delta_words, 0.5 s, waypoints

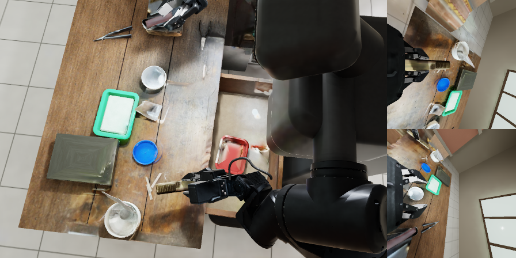R -79 713 530, -78 47 -41, -34 23 91, 57. L -13 860 80, -70 71 5, -12 -20 97, 30. Camera 948, 0 96 28, 100 0 0

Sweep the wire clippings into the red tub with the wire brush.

R right 7 up 9 near 62 tipnear 18 ccw 9 tipleft 3 close 1 L left 1 up 40 away 31 tipaway 15 cw 8 tipleft 12 close 30
